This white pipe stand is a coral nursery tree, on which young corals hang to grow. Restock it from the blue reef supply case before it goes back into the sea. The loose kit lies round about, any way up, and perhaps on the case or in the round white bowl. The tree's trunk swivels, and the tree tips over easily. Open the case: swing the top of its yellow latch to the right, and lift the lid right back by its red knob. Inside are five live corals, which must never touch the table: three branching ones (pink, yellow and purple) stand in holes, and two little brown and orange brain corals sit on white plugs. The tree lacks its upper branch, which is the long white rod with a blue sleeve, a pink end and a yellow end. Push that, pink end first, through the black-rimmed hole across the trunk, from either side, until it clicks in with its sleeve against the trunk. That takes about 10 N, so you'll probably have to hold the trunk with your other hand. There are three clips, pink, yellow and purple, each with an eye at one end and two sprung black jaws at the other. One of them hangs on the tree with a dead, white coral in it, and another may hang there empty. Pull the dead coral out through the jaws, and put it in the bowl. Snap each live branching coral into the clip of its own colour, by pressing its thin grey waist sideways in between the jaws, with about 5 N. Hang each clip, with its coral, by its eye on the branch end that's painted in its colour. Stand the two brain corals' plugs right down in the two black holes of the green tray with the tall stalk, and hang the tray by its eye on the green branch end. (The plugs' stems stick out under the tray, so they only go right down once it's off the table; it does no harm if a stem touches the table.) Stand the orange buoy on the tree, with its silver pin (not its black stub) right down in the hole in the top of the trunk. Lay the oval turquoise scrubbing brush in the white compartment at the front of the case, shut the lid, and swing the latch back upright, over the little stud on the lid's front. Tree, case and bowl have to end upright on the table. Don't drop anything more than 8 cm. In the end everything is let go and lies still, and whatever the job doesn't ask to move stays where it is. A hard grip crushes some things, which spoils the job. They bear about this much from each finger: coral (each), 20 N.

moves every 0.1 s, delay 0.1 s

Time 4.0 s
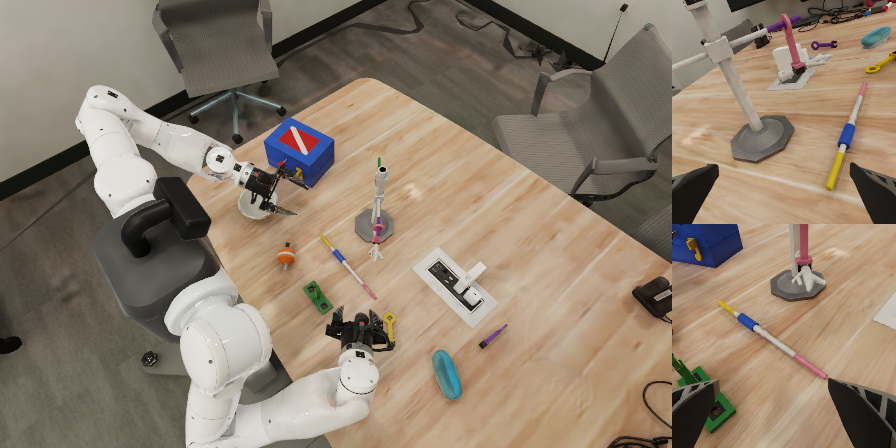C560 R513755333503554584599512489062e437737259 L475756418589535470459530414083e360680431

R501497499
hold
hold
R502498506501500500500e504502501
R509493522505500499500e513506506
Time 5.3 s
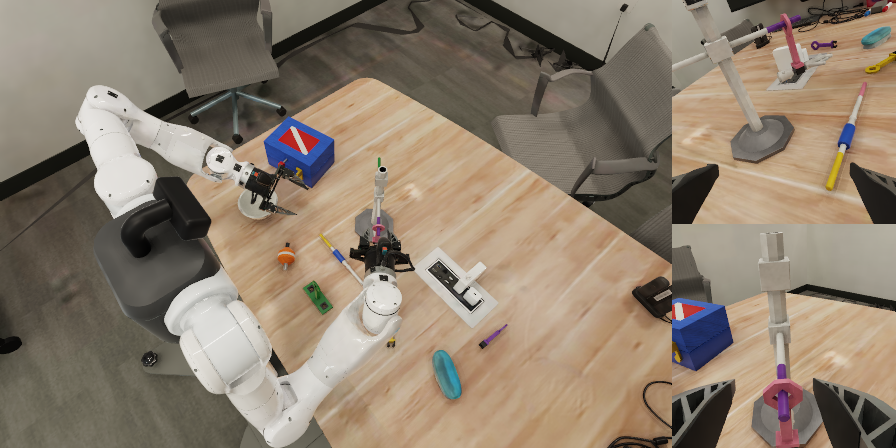C560 R529733387506531595599506491050e473741273 L475756418589535470459530414083e360680431

R503490545497500496500e537490520
R503495532497501496500e528490515
R501498518498500497500e516494508
R501501507e507497504
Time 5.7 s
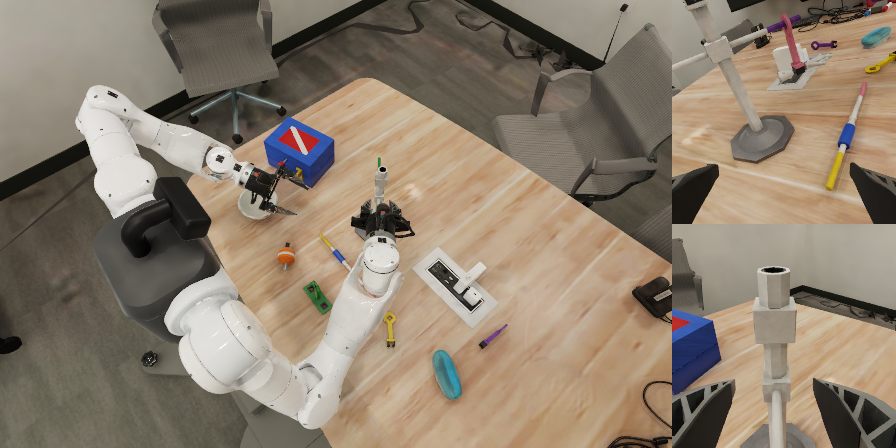C560 R530730400508533594600501491050e485739279 L475756418589535470459530414083e360680431

hold
hold
hold
hold
L509509491499506505467
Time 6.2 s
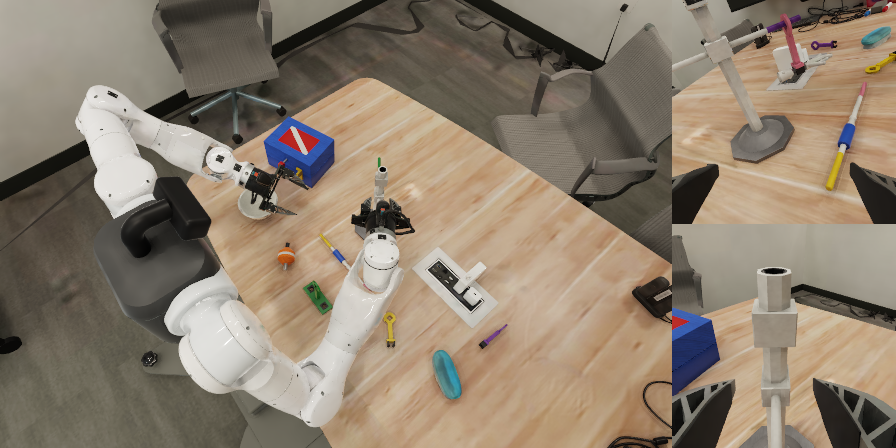C560 R531730401508534594600500491050e487738280 L475756418589535470459530414083e361680432

L517518483498511511467
L516512487499509507480
L516512488499509507500
L518519483498511511500
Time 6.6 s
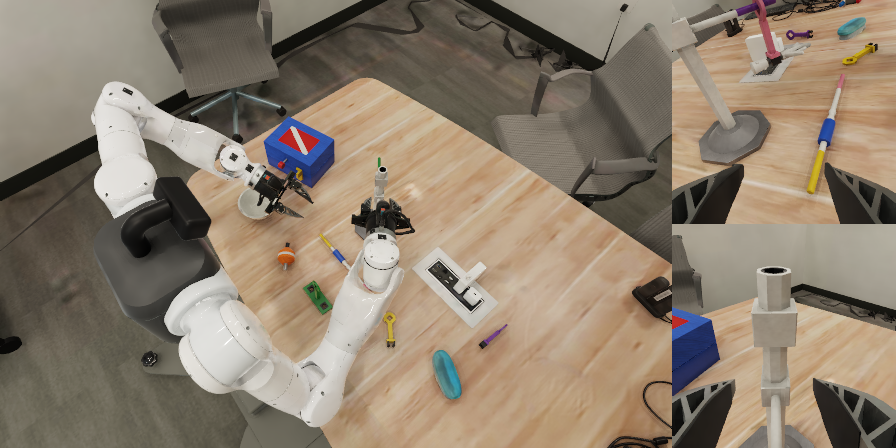C560 R531730401508534594600500491050e487738280 L480763412579545458445521419051e371680436

L516512487499509507500
L515511488499509507500
L515515488498509509500
L517512487499509507500
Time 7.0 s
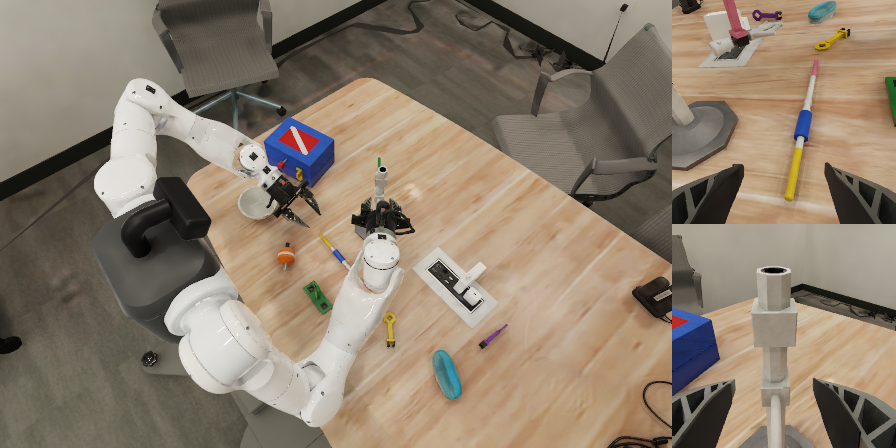C560 R531730401508534594600500491050e487738280 L486769406566553447432511427051e383681439

L509508493500505504500
L507507494499504504500
L507508493499504505500
L508507493500505504500
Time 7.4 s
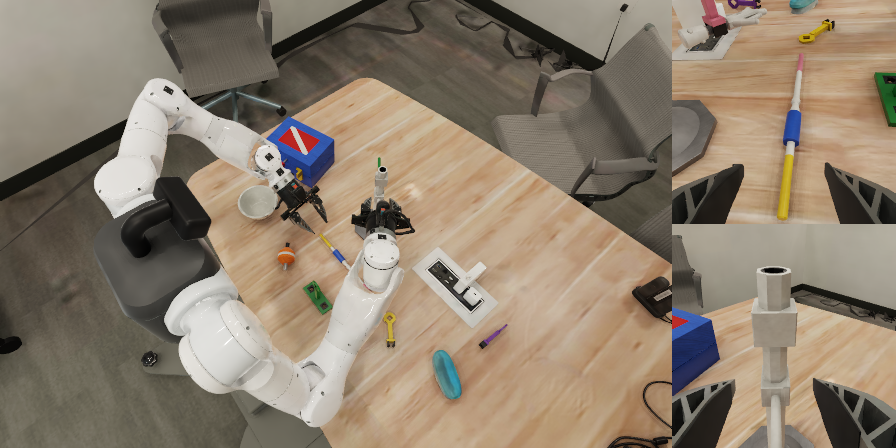C560 R531730401508534594600500491050e487738280 L490773403559557442427506432051e392682440

L506506494499504503500
L505505496499503502500
L504504496500502502500
L504504496500502502500
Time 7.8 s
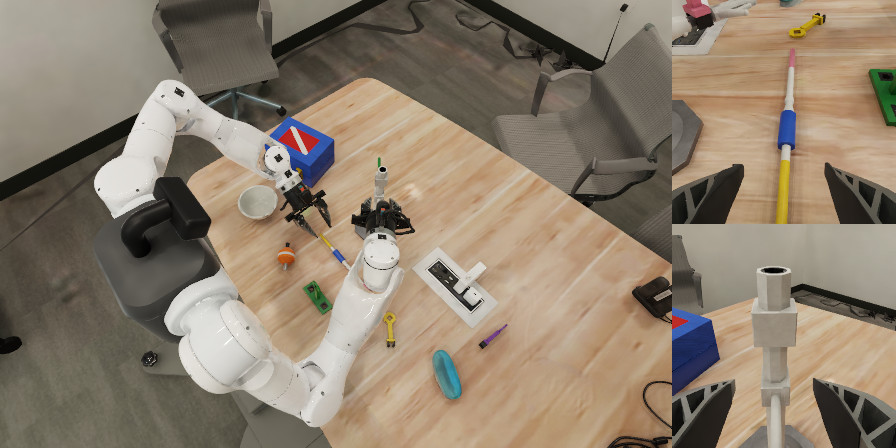C560 R531730401508534594600500491050e487738280 L491775401554558439424503435051e397683440

L505503496499503502500
L505504496499503502500
L503502498
L501501499
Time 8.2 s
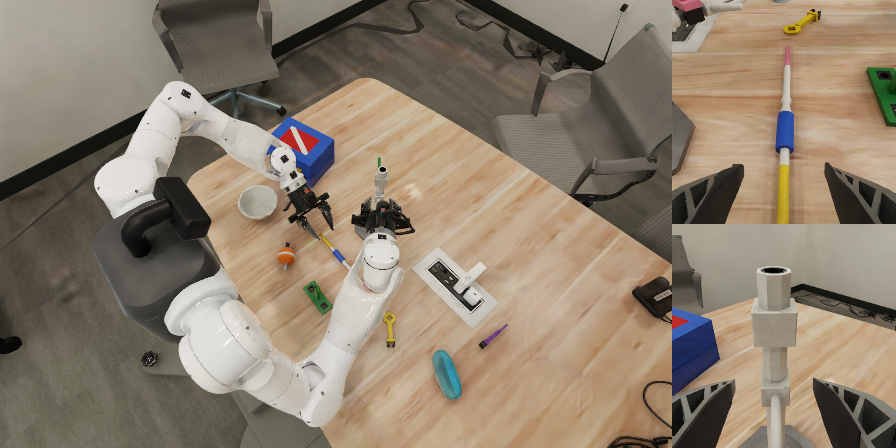C560 R531730401508534594600500491050e487738280 L493776400550559437422500438051e401684440

hold
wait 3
R501502505 L503503496500500500494
R501504511 L505506493500500501494
R501504515500499500500 L507508491
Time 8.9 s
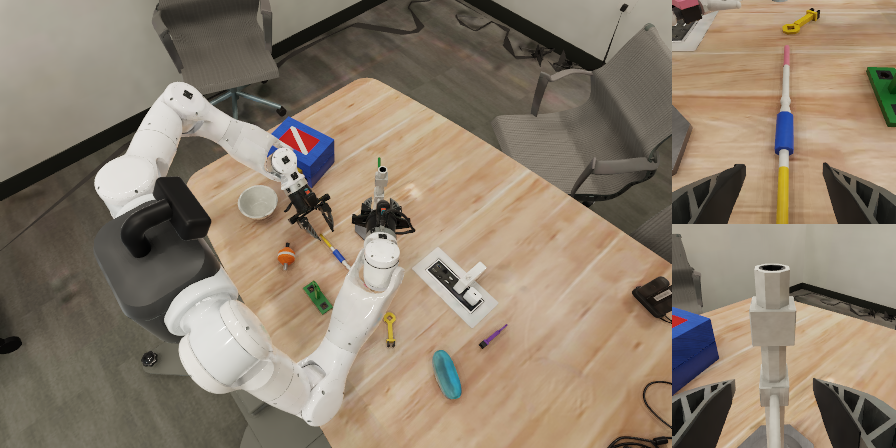C560 R531731403509534594600500491050e487738282 L493777398550560437422500438046e403684439

R501503515 L508508492
R501503512 L506507493
R500503511500499500500 L506507493500501500500
R500503512 L507508493
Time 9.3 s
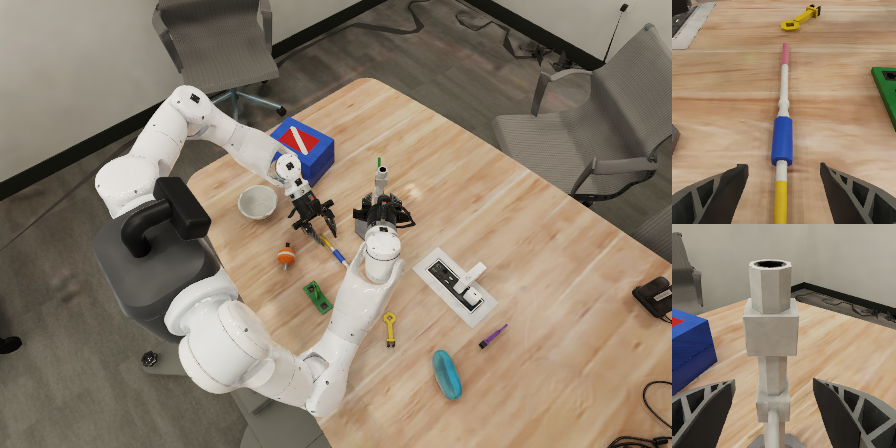C560 R532733408508535593600500492050e489737286 L496780395549560437421499438045e407687439

R500503513 L508509491
R500504513501499500500 L508509491
R501502508 L505505494
R500502507 L506505495
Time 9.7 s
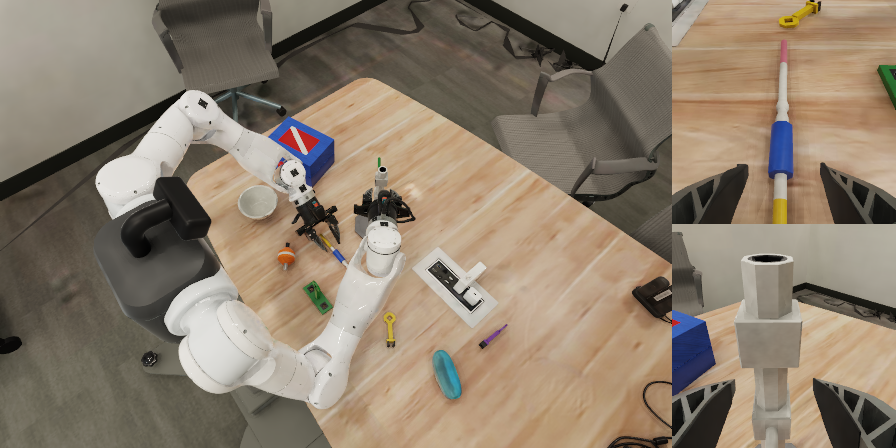C560 R532734412507534594600500493050e490737289 L498783392549560436421499439045e410689438

R499502510 L507507494
R499503511 L507508491
R500502510 L508508491
R500502510 L508509491
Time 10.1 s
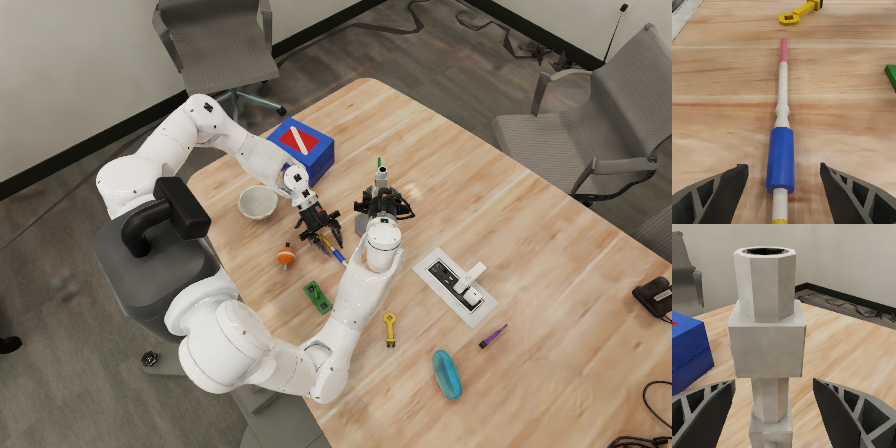C560 R533736416507534594600500493050e490737291 L501786389549560436421499439045e413691436

R499501507 L506506494
R499500503 L504505496
L505504496
R499499501500500500460 L503503497
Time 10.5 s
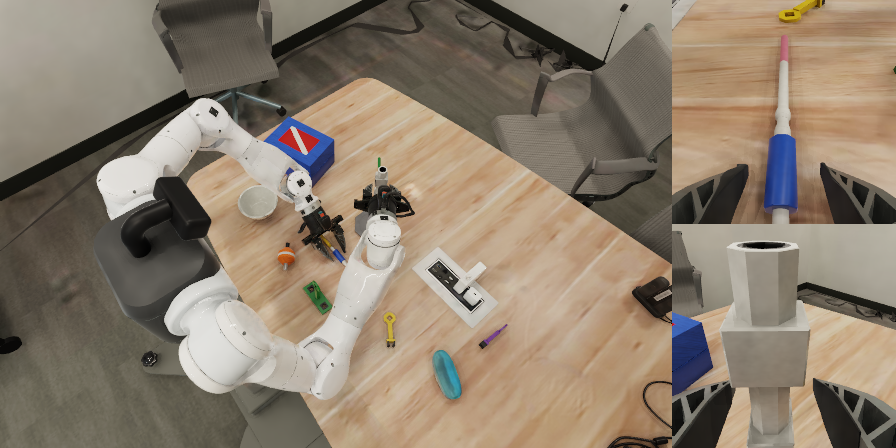C560 R533736418507534594600500493050e490737293 L503789386549560436421499439045e416693435

R500499501500500500460 L502501499
R500500500500500500463
R500500500500500500479
R500500500500500500479
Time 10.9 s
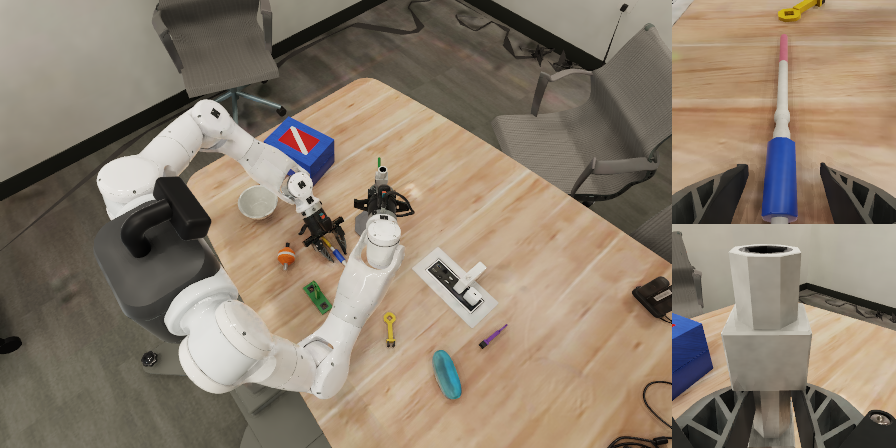C560 R533736418507534594600500493022e490737293 L503789386549560436421499439045e416693435

R500500500500500500479
L500500500500500500460
L500500500500500500460
L500500500500500500469
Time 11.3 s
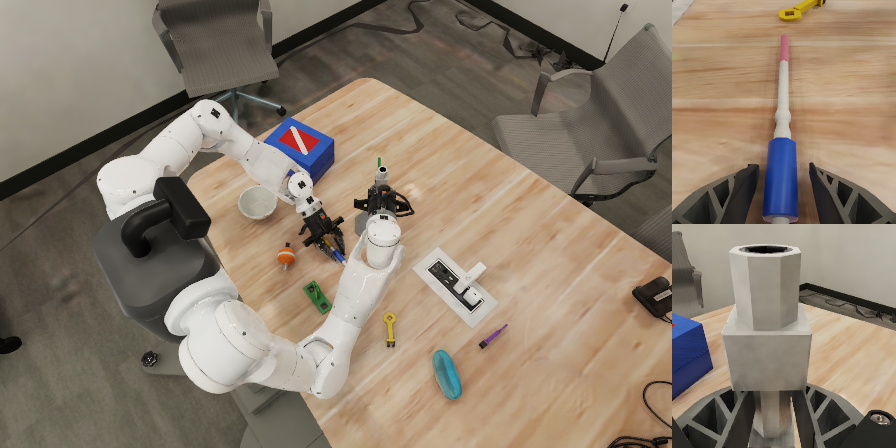C560 R533736418507534594600500493022e490737293 L503789386549560436421499439025e416693435

L500500500500500500483
L500500500500500500483
L500500500500500500483
L500494500
L500488500
L501485501
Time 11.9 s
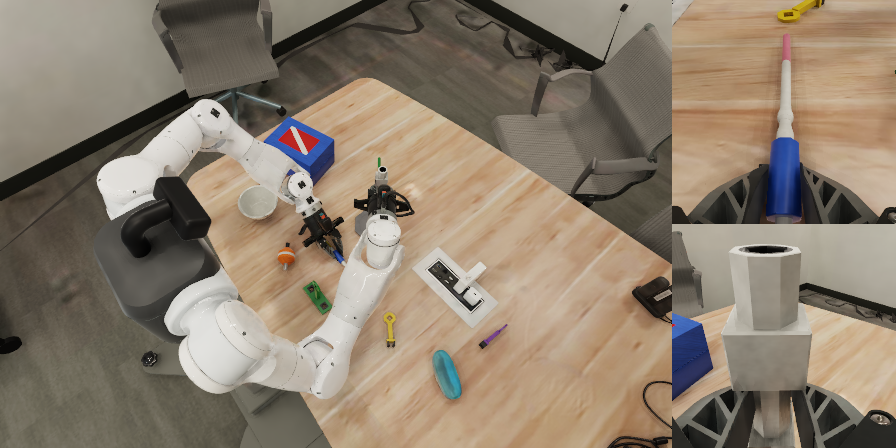C560 R533736418507534594600500493022e490737293 L503787386549560436421499439018e416692435

L500487501
L500492501
Re504498498 L500492501
Re504498498 L500491501
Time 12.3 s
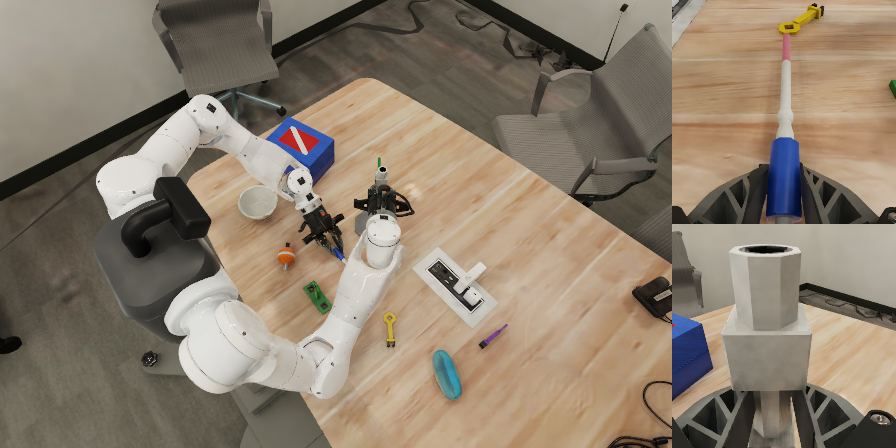C560 R533736418507534594600500493022e490737293 L503784386549560436421499439018e415690436

L500490501
L499491501
L499491501
L500492500
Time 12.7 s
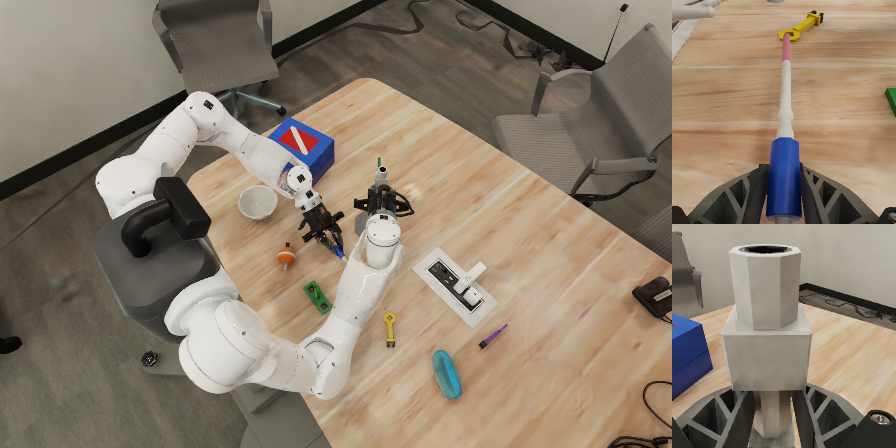C560 R533736418507534594600500493022e491736293 L503780386549560436421499439018e413688437

L500493500
L500494501
L500494501
L500494501
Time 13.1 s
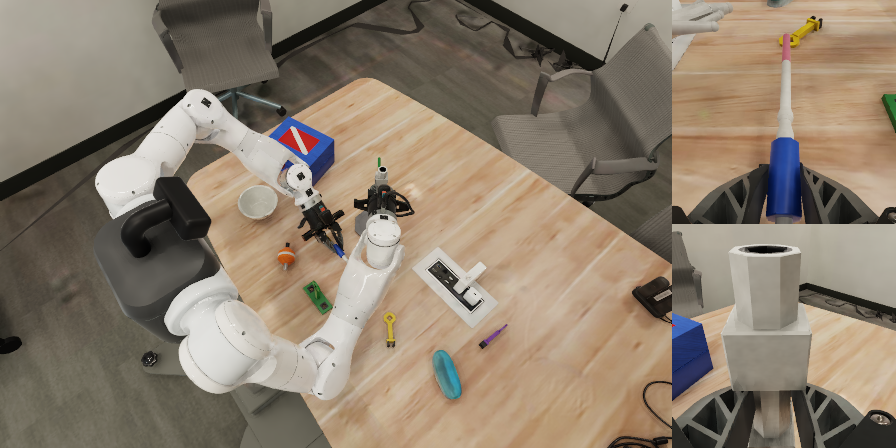C560 R533736418507534594600500493022e491736293 L503779386549560436421499439018e413687437

L500494500
L499494501
L499494501
L500495501
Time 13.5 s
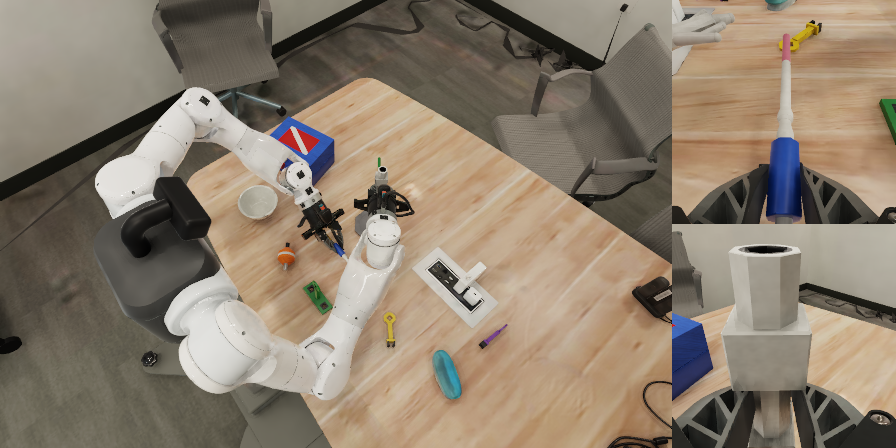C560 R533736418507534594600500493022e491736293 L503777386549560436421499439018e412686438

L500494500
L500494500
L500494501
L499495501
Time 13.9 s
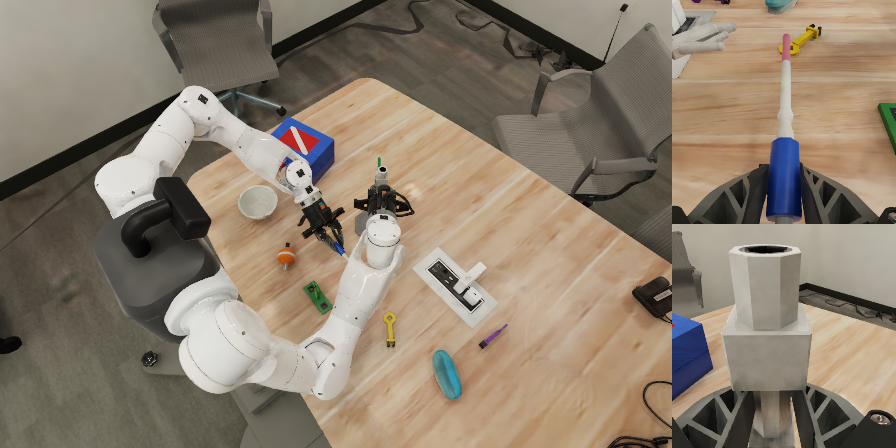C560 R533736418507534594600500493022e491736293 L503775386549560436421499439018e412685438

L499496501
L500498500
hold
hold
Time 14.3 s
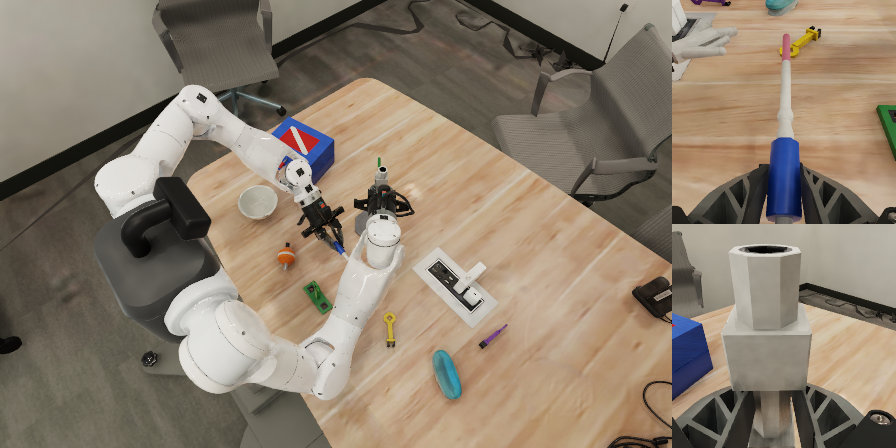C560 R533736418507534594600500493022e491736293 L503774386549560436421499439018e407683439

L485486513500496500490
L470473526499492500490
L463468535498487500490
L463467532498485501490
L468467527498482501490
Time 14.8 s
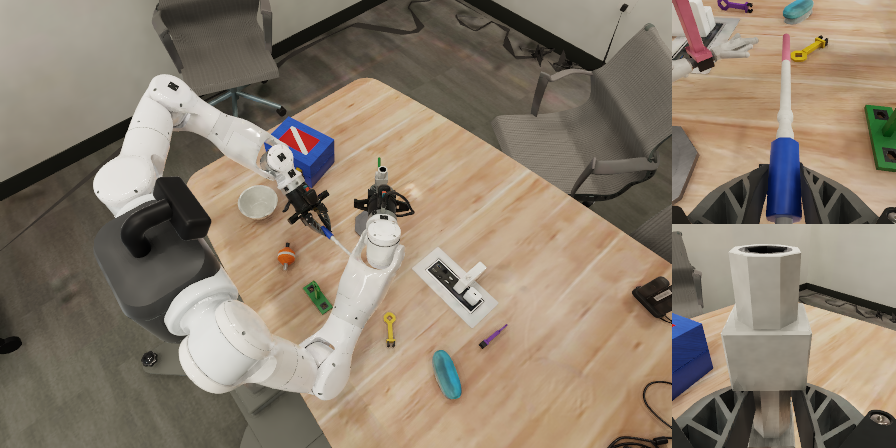C560 R533736418507534594600500493022e491736293 L491762398558559444432497427018e389678439

L472467524497481501490
L474469519496481501490
L478471517497480501490
L479470515496480501490
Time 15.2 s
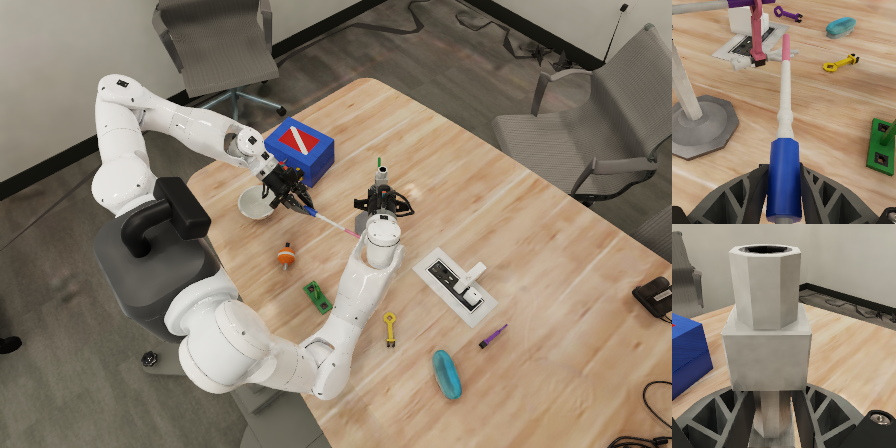C560 R533736418507534594600500493022e491736293 L481751406569559457451493413018e367676435

L480468515495481500490
L487465519494481500490
L492463521492481501490
L510460520491483501490
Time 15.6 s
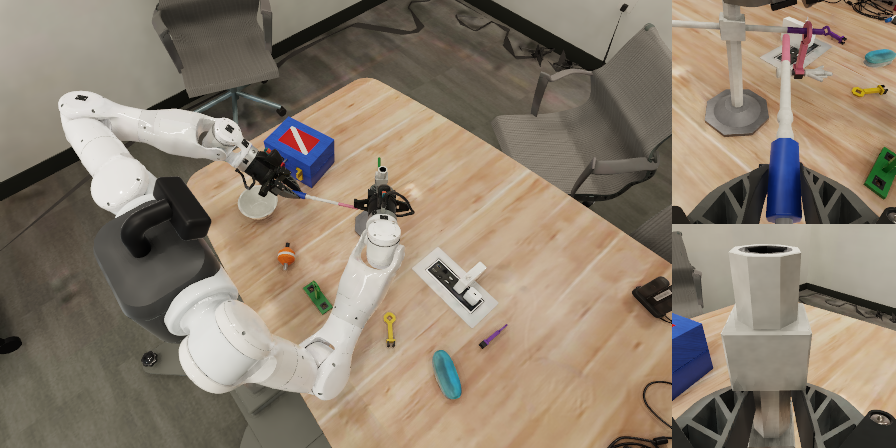C560 R533736418507534594600500493022e491736293 L475739413577558472478484404018e351678425

L524460519490485501490
L518476510495493500490
L506493504
hold
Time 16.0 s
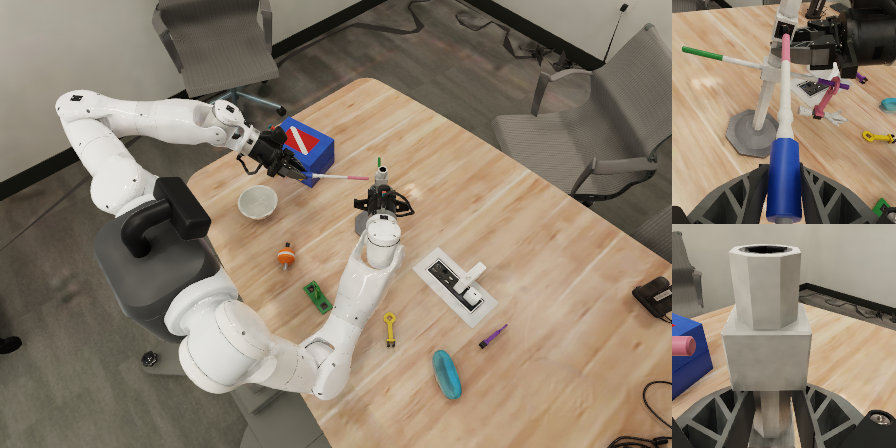C560 R533736418507534594600500493022e491736293 L480726419580556479494473404018e351678426

hold
L504502501
L509502502
L510502500
L509503500
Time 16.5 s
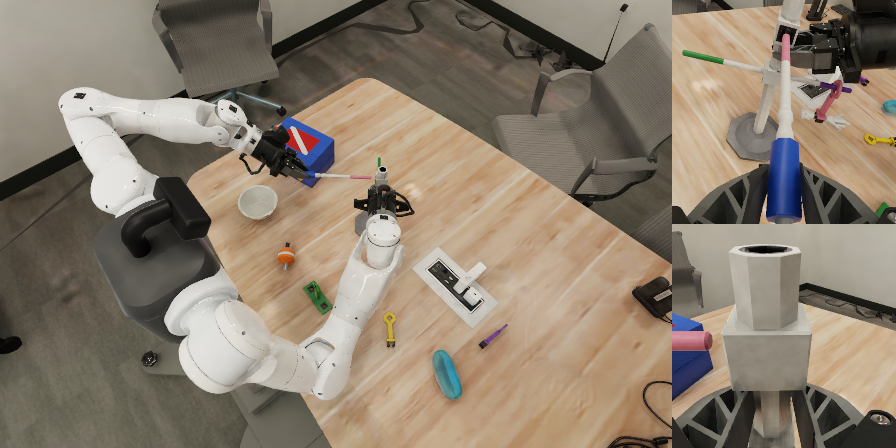C560 R533736418507534594600500493022e491736293 L483726419580556480494474404018e354677427

L505503500
L504502500
L505502500
L505502499
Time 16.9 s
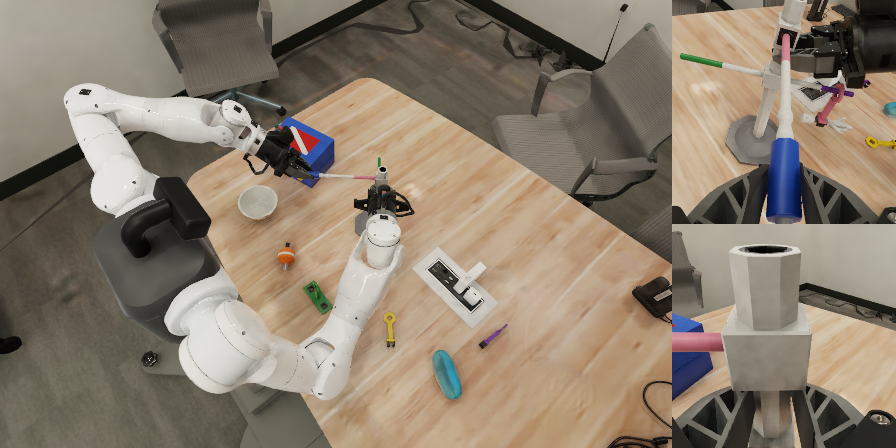C560 R533736418507534594600500493022e491736293 L485727419580556479494474404018e356676429

L505502500
L506502500
L505502500
L503502499
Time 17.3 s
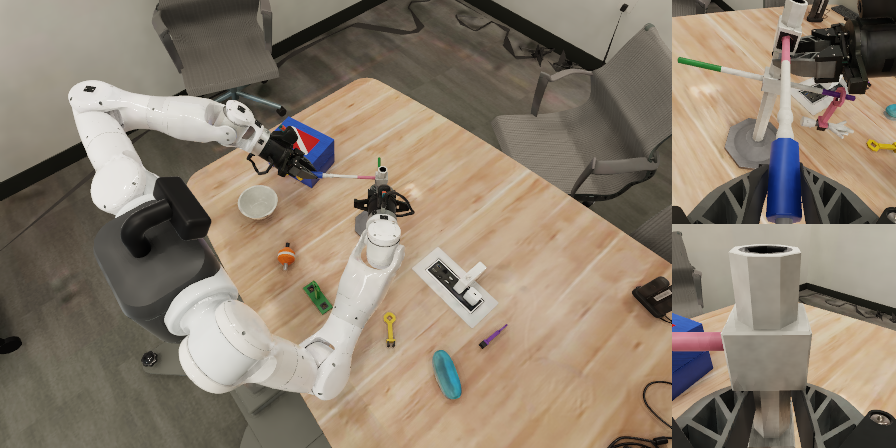C560 R533736418507534594600500493022e491736293 L487727419580556479494474404018e358675430

hold
hold
hold
hold
hold
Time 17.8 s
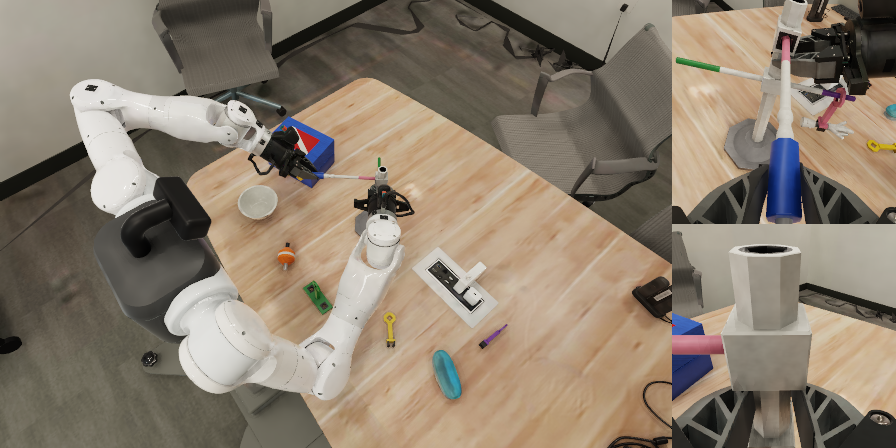C560 R533736418507534594600500493022e491736293 L488727419580556479494474404018e360675431

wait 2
L513500500
L527500499
L534500498
L534500498
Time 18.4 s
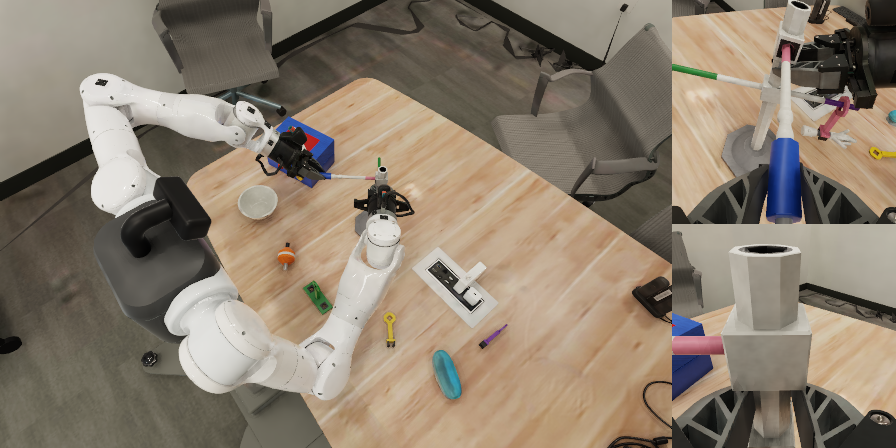C560 R533736418507534594600500493022e491736293 L497727418580556479494473404018e368672435

L531499498
L526499498
L521499499
L512499499
